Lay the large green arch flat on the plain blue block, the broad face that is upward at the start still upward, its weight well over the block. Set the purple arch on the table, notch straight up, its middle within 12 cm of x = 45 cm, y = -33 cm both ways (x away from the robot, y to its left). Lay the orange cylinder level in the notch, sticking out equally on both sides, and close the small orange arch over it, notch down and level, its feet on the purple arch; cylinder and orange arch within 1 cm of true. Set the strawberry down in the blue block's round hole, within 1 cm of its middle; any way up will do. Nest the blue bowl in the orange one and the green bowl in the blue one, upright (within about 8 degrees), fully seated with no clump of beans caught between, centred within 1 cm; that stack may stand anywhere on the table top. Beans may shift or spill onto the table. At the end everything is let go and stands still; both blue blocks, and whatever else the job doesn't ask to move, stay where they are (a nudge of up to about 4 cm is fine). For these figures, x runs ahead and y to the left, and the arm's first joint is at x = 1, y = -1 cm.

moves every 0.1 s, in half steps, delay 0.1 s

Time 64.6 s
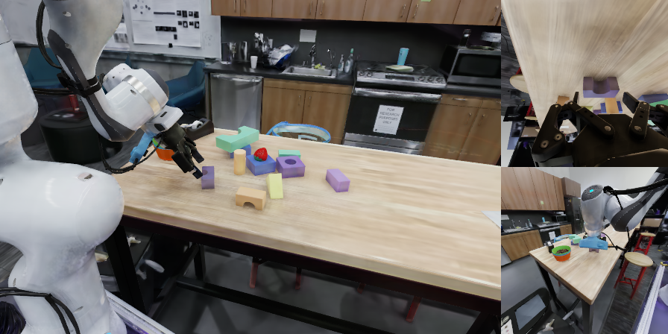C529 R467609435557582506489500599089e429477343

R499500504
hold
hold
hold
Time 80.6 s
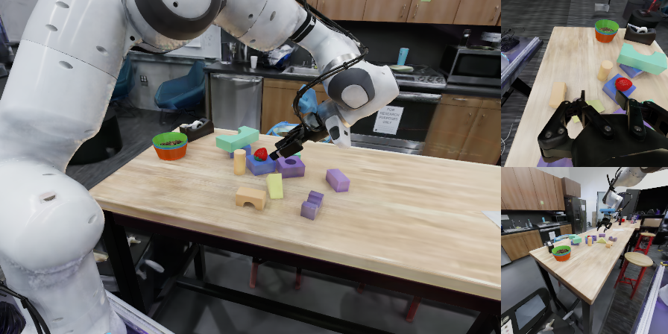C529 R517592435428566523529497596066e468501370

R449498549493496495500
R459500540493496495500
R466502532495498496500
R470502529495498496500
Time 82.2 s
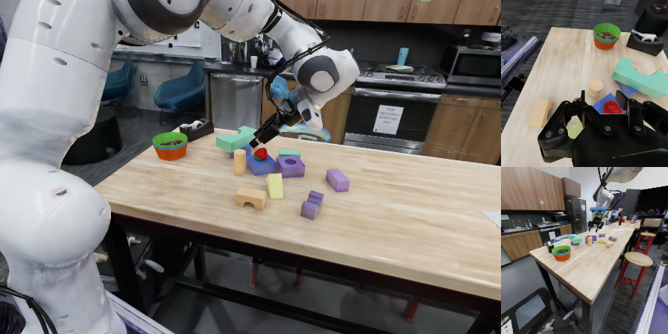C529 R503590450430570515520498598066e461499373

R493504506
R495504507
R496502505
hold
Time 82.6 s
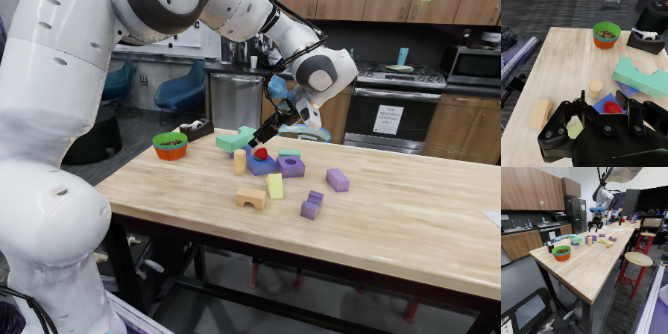C529 R502591451431571514520500598066e460499374

hold
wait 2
R496512500
R487524501
R471546504
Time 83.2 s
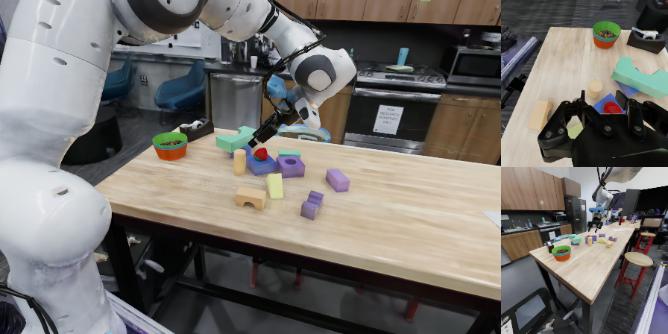C529 R502591451431571514520501598066e460499374

R457566507
R452568507
R457562507
R468546505
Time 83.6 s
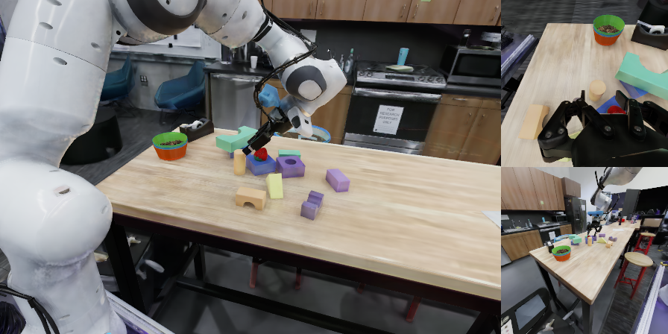C529 R497599452432572513521502598066e459499375

R480534503506500502500
R488522504507500503500
R492516503507500503500
R493510506509500504460
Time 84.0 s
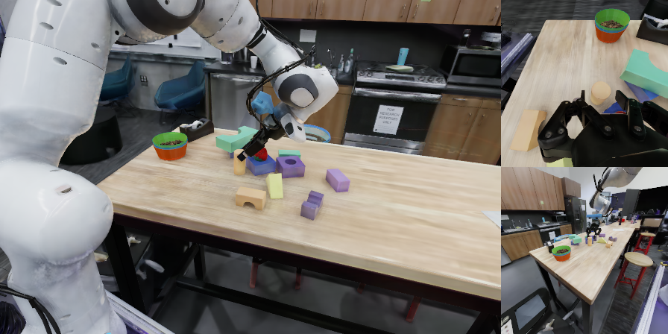C529 R494603452432572512521504598066e458499376

R493508506509500504460
R495506507509498504460
R495506507509498504460
R495506507507498503460
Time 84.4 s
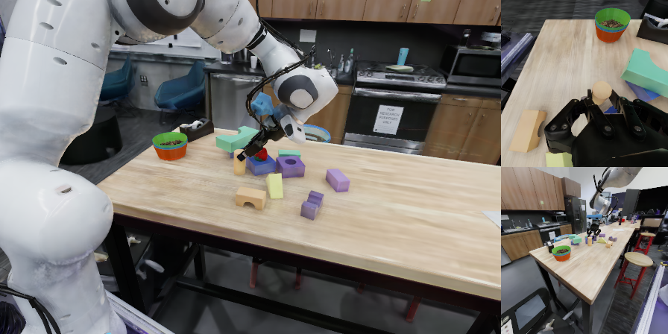C529 R494604451432572512521504598042e458499376

R495506507507500503466
R495506507507500503466
R499506504506500502466
R499506502
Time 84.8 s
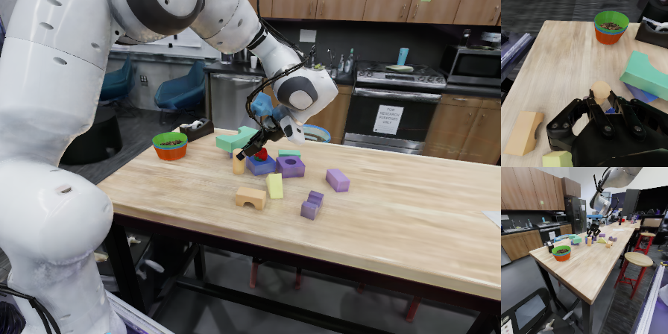C529 R493604452431571514521501598034e458499376

R503506499
R503506499
R503504499
R503484499
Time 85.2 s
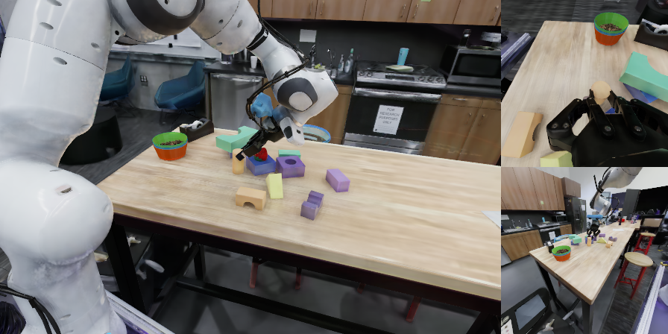C529 R493604453431570515521500598034e458499376

R503464499
R503450499
R503436499
R501442498
R498452495
R495464492493500502490
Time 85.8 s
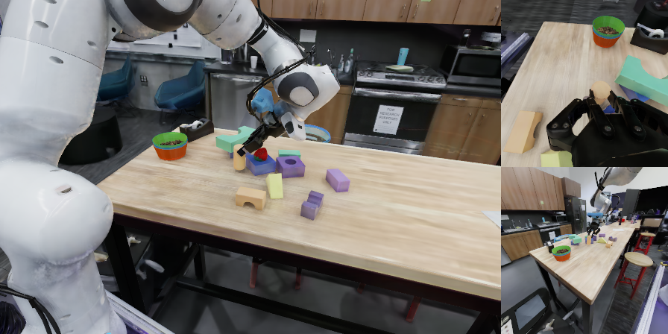C529 R494600453431571517521497598034e457498374

R493472491492500503490
R494474489490500503490
R494474489490500503490
R497476490493498502490
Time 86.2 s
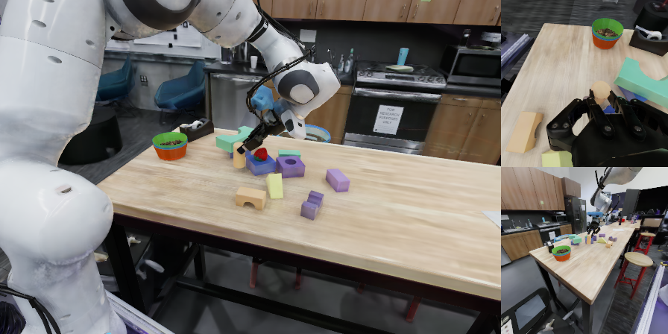C529 R494599454431571517521497598034e457498374

R498482493
R500490496
hold
hold
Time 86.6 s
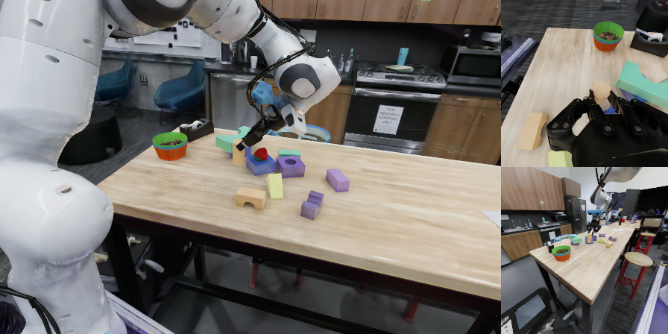C529 R493595452431571515521500598034e457497373

R500504500
R499504502
R499504502
R499504502
R499504502
R499504502
R499504502
R499504502
R512490490498504489490
R523474479496506477490
R539454466493512463490
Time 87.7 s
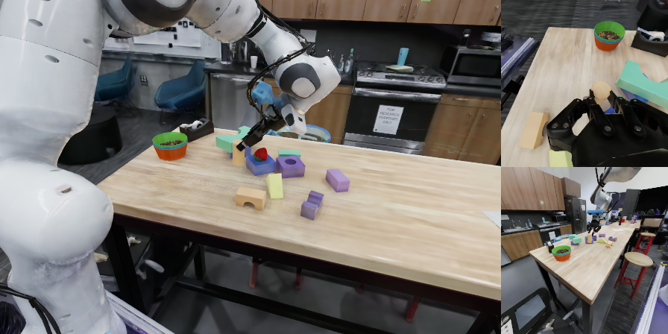C529 R494595452432572514520501598034e456496372

R543434456492514454490
R542420447492516448490
R537418442492518448490
R534426438492518448490
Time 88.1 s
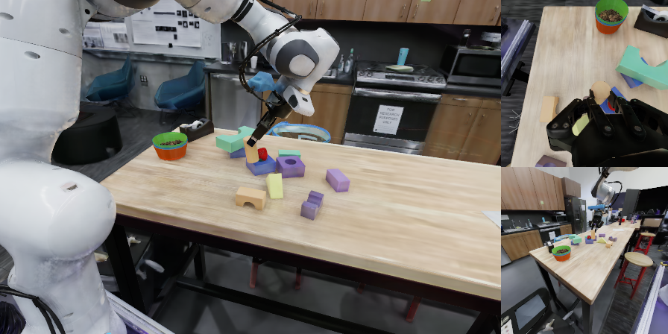C529 R503588446451586511525502597034e451490366

R533438436492518448490
R535454436492516448490
R534464438492516450490
R534476440492514450490
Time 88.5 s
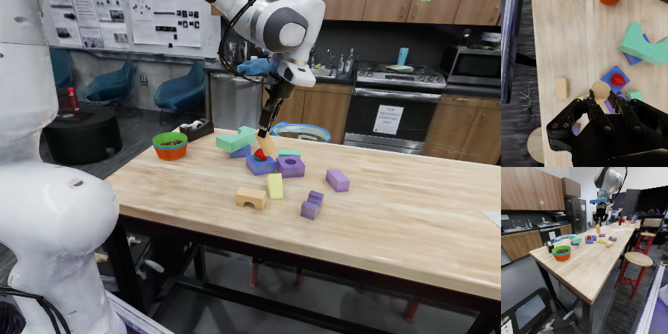C529 R511579438477597506533502594034e444482353

R533484442490514449490
R532496444490514449490
R532506446489512451490
R531520448488510453490
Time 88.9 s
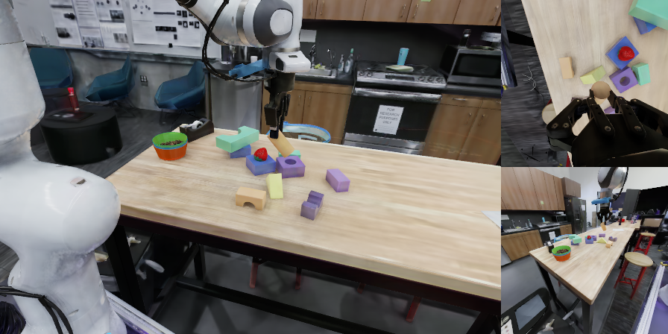C529 R520576429504600497540501592034e440479344

R531530448486510452490
R532544450486510452490
R534554451486508454490
R531562452487508456490
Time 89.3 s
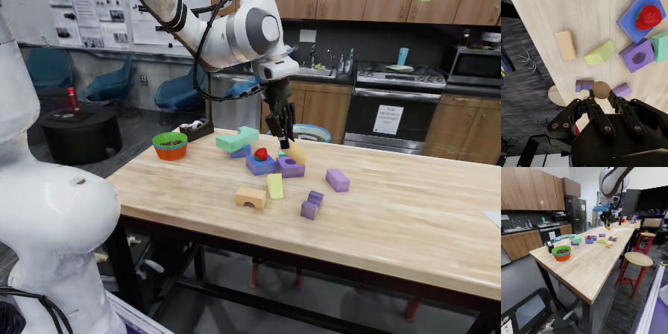C529 R527580420530594485546500589034e439478341

R533570453485508460490
R535576458485506462490
R537582461482506463490
R534582468483504466490
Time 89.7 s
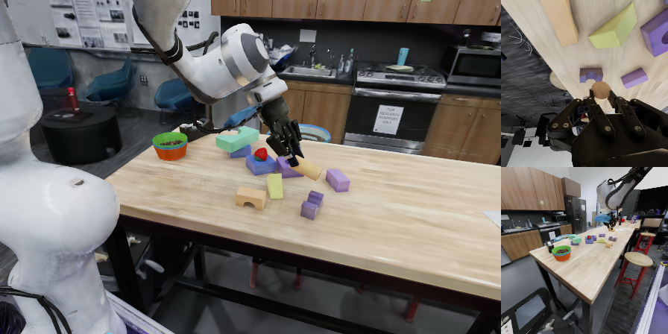C529 R533589412549583473551498586034e440479344

R528578477486504471490
R522568483489502479490
R512560492494500487490
R505550498498498495490
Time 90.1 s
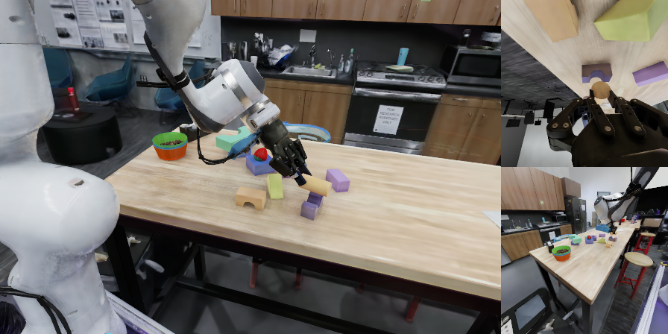C529 R538598407560572465553497584034e442481352

R501542503501498498490
R500536506
R499532508
R499532508
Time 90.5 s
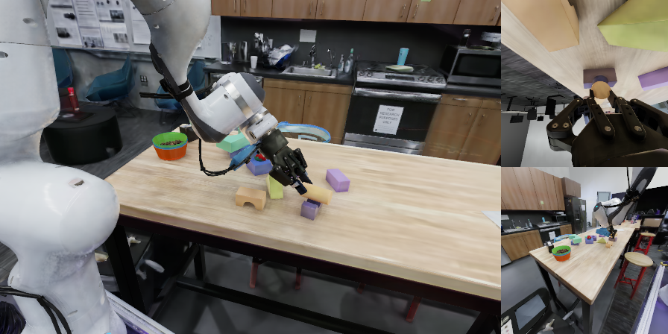C529 R539603405562568462555497584034e443483357

R498532510
R498530510501496503490
R498528510501496503490
R498524510503494503490
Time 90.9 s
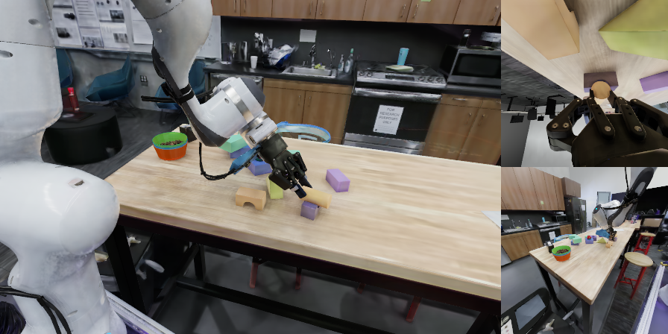C529 R539606405562568462555497584034e444484358

R498520512503494503490
R498516510503494503490
R496512509502496505490
R496512509502496505490
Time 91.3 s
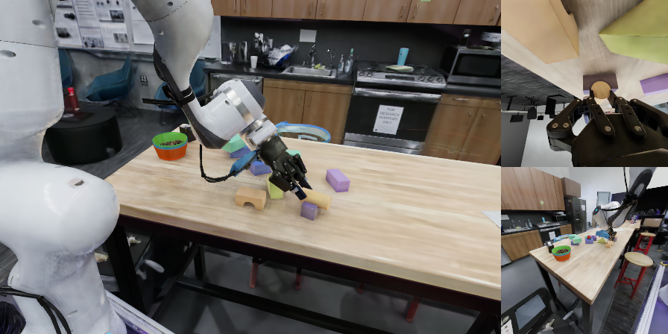C529 R539607405563568462555497584034e444484360

R496512509502496505490
R497512507502496505490
R497508503
R497506501
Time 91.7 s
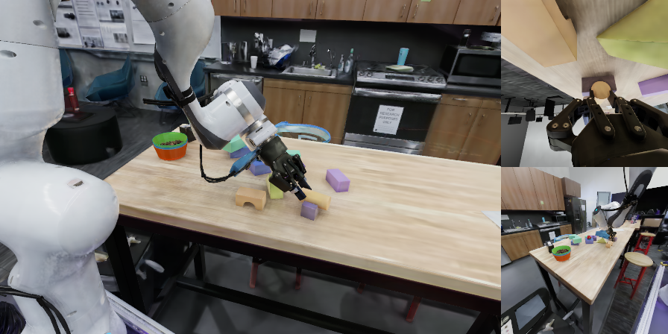C529 R539608406563569463554496584034e444485360

hold
hold
hold
R498500499499500502516
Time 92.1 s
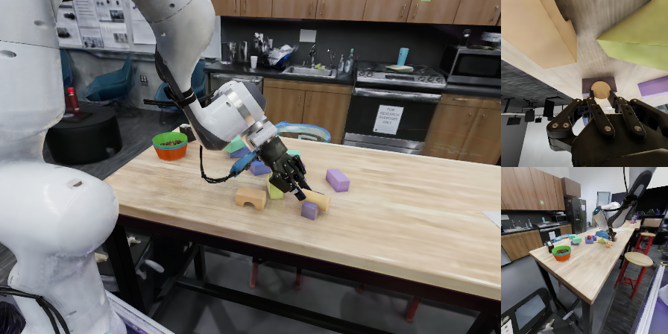C529 R539609406562569464553496584034e445485360

R498500499500500500516
R498500499500500500516
R498500499500500500509
hold
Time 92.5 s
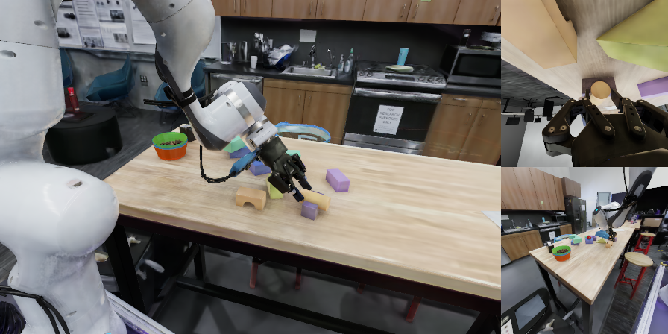C529 R539609407562569464553497585050e445485360

hold
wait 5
R493480502500500500514
R488460504500500500514
R477446508503500503511
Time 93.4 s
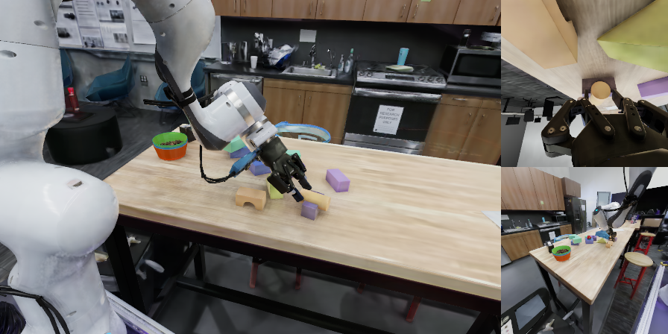C529 R539609407562569464553497585058e445484359

R467436507505498508500
R445444503511494521500
R426456497517490534500
R413472492520486542500
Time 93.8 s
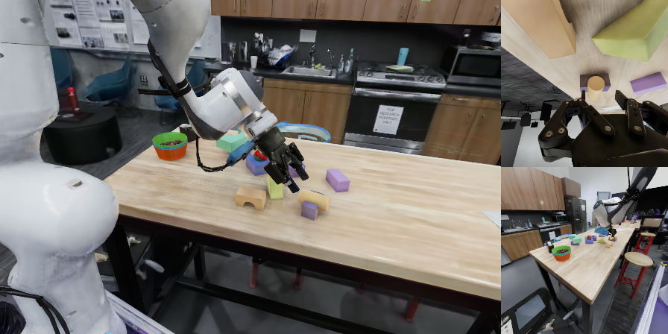C529 R536603409559574468551497586064e443482354

R410480493525482546500
R411486492524482548500
R412490490524482550500
R414492490522482549500
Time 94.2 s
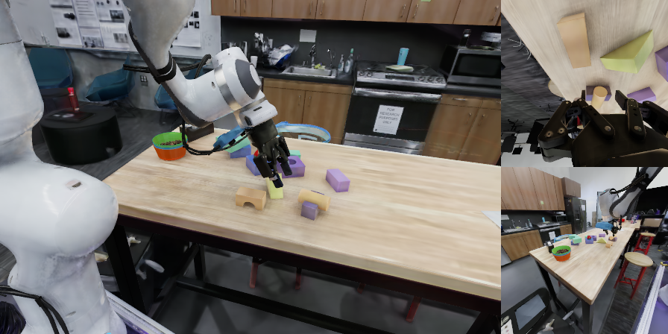C529 R524601410542589480545499589064e439478343

R419494493521482547500
R438494495517486534500
R445496498514488531500
R447496499511490528500
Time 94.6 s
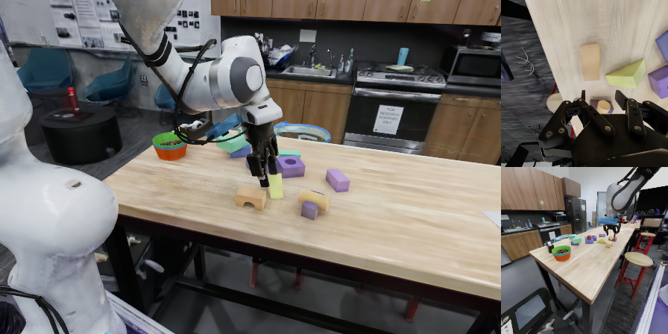C529 R514600409523597491538499593064e437477335

R450498502509490527500
R453498499506492524500
R461496496505494519500
R462496494504494519500
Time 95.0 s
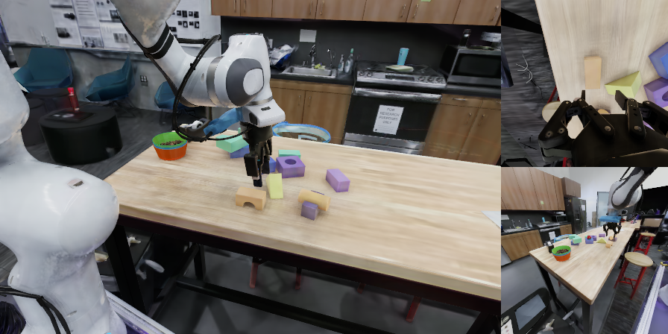C529 R510601410513599497533498594064e437477332

R462496494502496518500
R460494493501496520500
R462494494501496520500
R468494494501496515500
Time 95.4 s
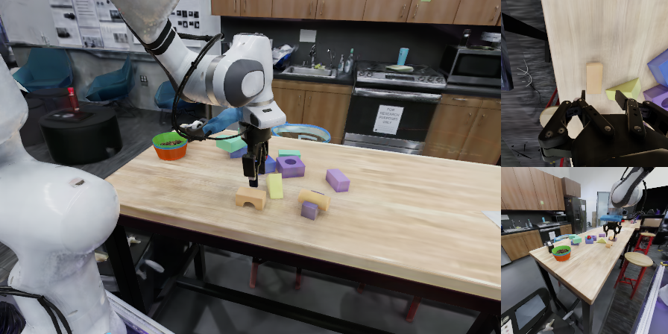C529 R507601410507600500531498595064e437476331

R476494495500498511500
R481494495499500508500
R481494495499500508500
R481494495499500508500
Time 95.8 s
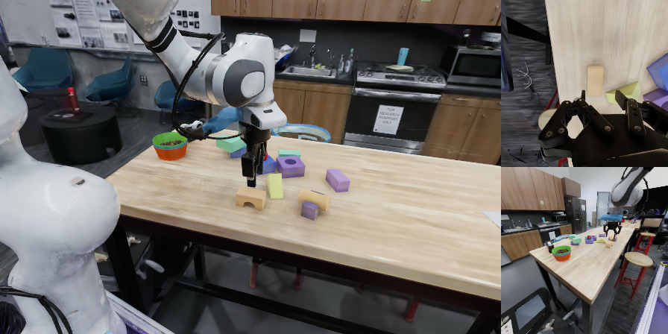C529 R505601410503600501529498596064e437476330

R481494495497500507500
R484494496
R492494499
R498496499
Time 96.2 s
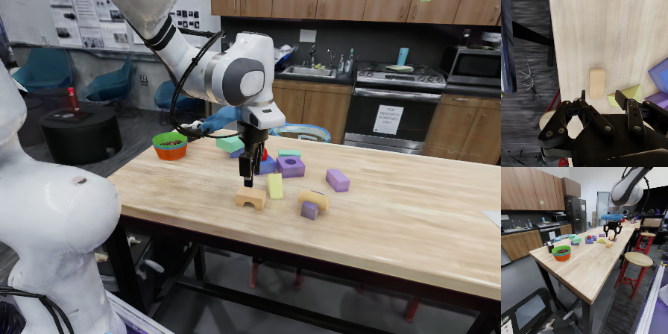C529 R503600410500600500529500596064e437476329

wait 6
R502512501
R502524501
R502544501
R503562503
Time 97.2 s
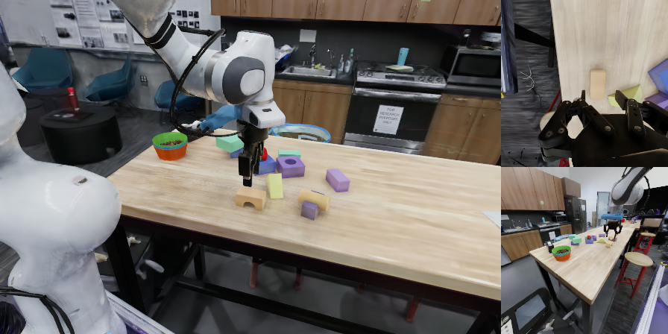C529 R502600409499600499529501596064e437476329

R505570504
R506574502
R507562503
R507552503
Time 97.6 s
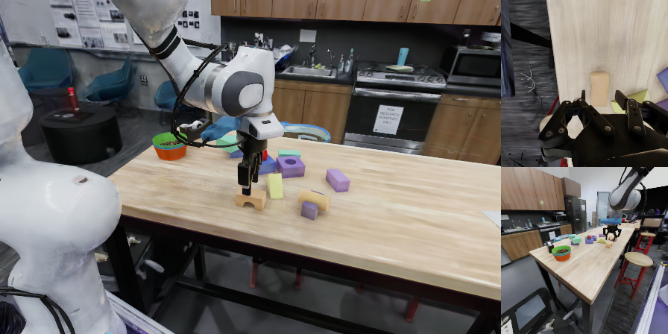C529 R502607410498600499529502596064e439477334

R507536503
R506526502
R506518502503500497460
R504514501505500498460
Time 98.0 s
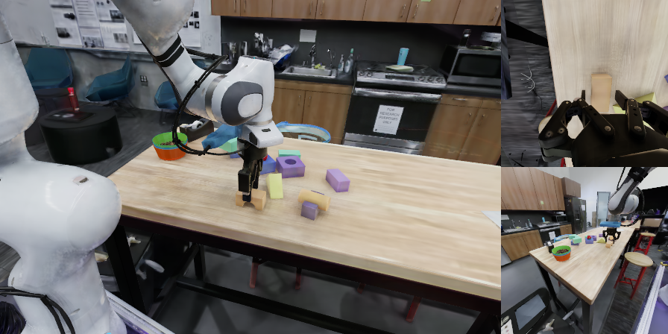C529 R502612410498600498529503596062e440478339

R504512501505500498460
R504512500504500495460
R503512499503498497460
R501512498501498496466
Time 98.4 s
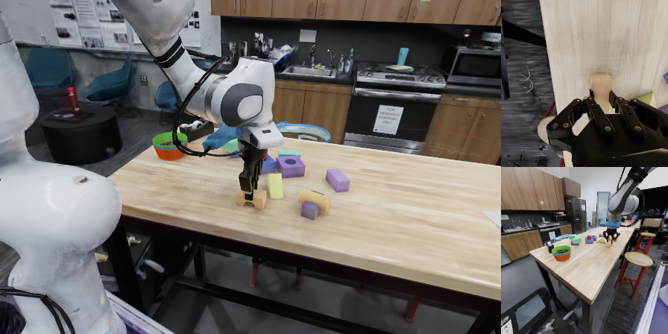C529 R503612410499600499530501595034e440478339

R500510496501500498466
R500510496501500498466
R500510496
R500510496
R500510496
R500510496
R500498496
R500488496
R498468495
R498448495
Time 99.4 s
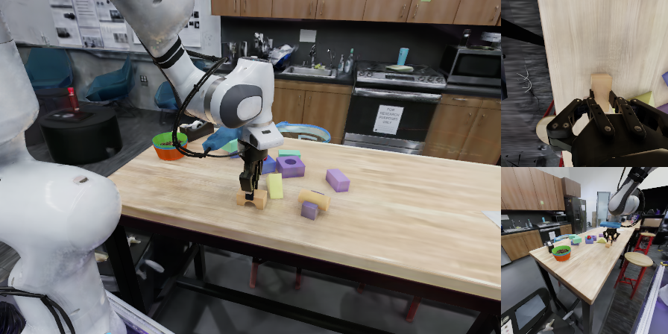C529 R503612411500600500529500596034e440478339

R498436493
R497430492
R497442490
R500458489496504500490
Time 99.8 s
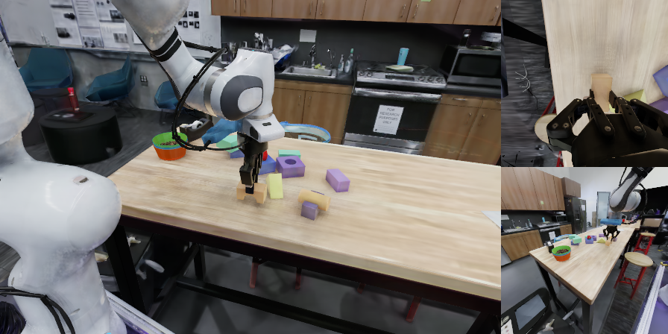C529 R503607411500600502528498596034e439477335

R501472487494504500490
R503482486494504500490
R503484486493504497490
R503484486494504498490
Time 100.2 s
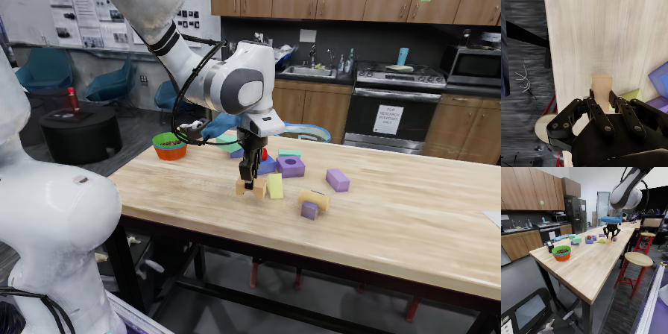C529 R502604411499600502527498596034e438477332

R504484491494504498490
R502488494
R501492498
hold
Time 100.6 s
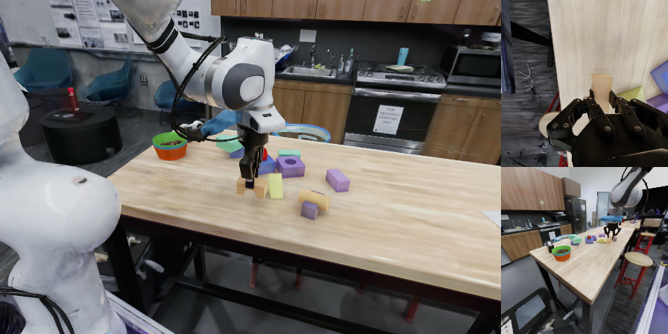C529 R503603410500600500529500596034e438477331

hold
hold
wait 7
R517488496500484500490
R533474493500470500490
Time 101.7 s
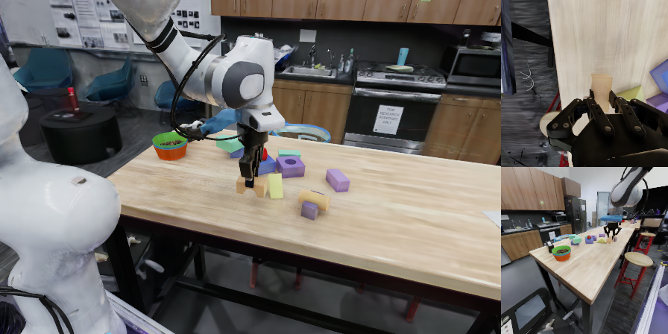C529 R503602410500600500529500596034e438477331

R550464492499454502490
R562456490501446503490
R568460490501442503490
R567468492501440503490
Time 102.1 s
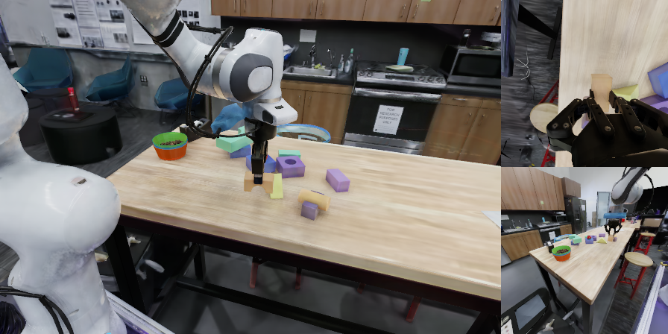C529 R509598409500600499510501600034e438477330

R567476494499440502490
R565484497499438502490
R565492499499440504490
R566496502499440504490
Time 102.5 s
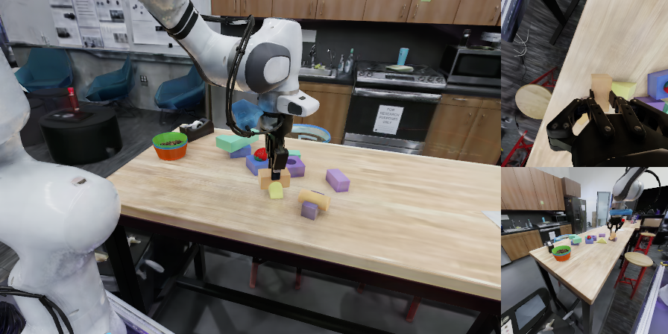C529 R517594406501600499484501599034e439477331

R566500502500440504490
R568500502500440504490
R568502502500440504490
R570502501499440504490
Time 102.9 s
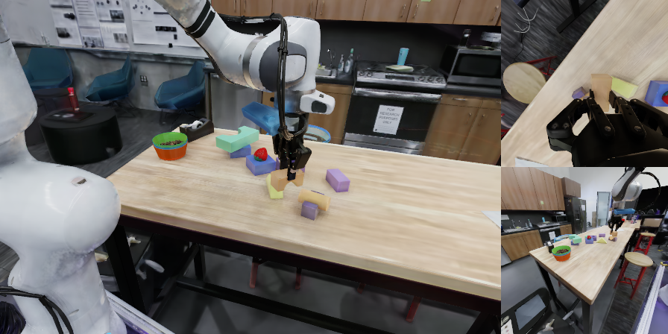C529 R525593405501600499457502590034e441477336

R570502501499440502490
R572504502499440502490
R572506502499440502490
R572506502499438502490
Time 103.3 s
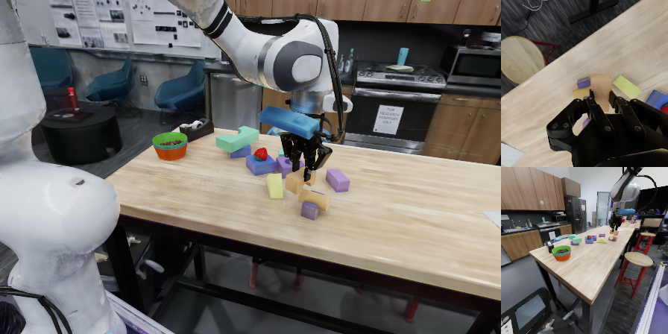C529 R535593403500600498430502572034e444479343

R561510504499452502490
R547516505501464503490
R533524508502476501490
R524530509502484501490
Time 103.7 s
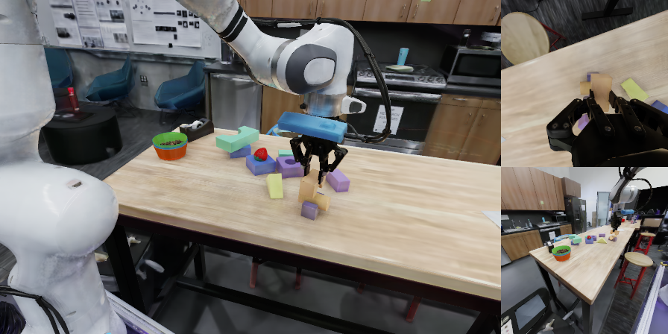C529 R541595402500600496416502555034e447481348

R519530512504490500490
R520526514504492500490
R520524514505494498490
R520522514506494496490
